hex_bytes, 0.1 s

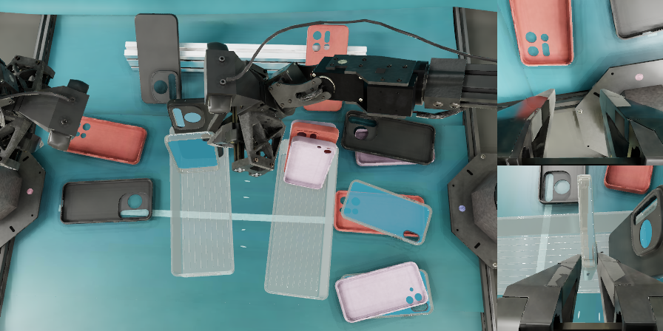R -62 607 224, -70 71 -9, -5 8 100, 10. L -331 629 243, -1 100 2, -23 2 -97, 34. Camera 790, -2 96 28, 100 2 0

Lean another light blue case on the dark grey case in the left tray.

7E681481A800800800FFF8008008008107FC804809
